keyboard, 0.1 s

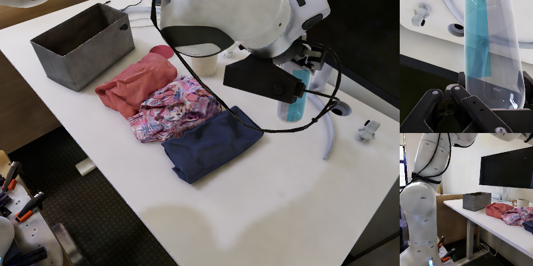R 218 351 480, 57 69 45, -77 24 60, 65. Camera 582, 2 78 63, 100 -3 0

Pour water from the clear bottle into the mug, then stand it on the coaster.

> a4 f1 w10 k1 q1 x40
